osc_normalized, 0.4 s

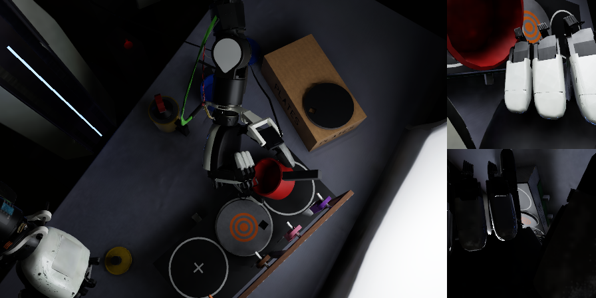R 320 -281 200, -34 -4 -94, -93 -15 34, 90, tips 39 129 71, 43 10 79, 22 74 7, 36 73 -8, 46 74 -26. L 538 84 161, 79 21 -57, -9 -89 -45, 70, tips 45 -115 68, 45 -19 73, 24 -71 8, 36 -69 -6, 50 -67 -21. Camera 542 -80 833, -16 23 -96, 82 58 0

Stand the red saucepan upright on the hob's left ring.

[-0.003, 0.003, 0.000, 0.000, 0.000, 0.000, -1.00, 0.000, 0.000, 0.000, 0.000, 0.000, 0.000, 0.000, 0.000, 0.000, 0.000, 0.000, 0.000, 0.000, 0.000, 0.000, 0.120, 0.089, -0.104, -0.214, 0.381, 0.147, 0.47, 0.000, 0.000, 0.000, 0.000, 0.000, 0.000, 0.000, 0.000, 0.000, 0.000, 0.000, 0.000, 0.000, 0.000, 0.000]
